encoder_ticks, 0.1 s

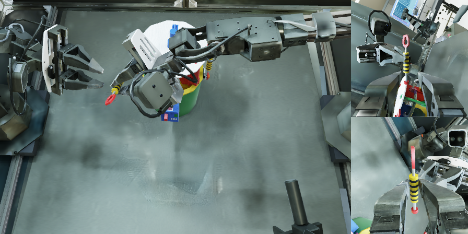R joints 2 12 -4 9 26 -72, -35 130 271, -12 82 -57, 42 56 71, 12. L joints 43 -32 70 77 -73 15, -5 176 258, -43 -90 -2, -38 20 -91, 29. Camera -374 3 836, 44 2 -90, 3 -100 -1
2069,2183,1999,2151,2349,1233,12,2541,1688,2845,2929,1215,2216,29

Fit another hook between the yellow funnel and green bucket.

2072,2189,1990,2156,2342,1234,0,2514,1702,2839,2898,1230,2225,31
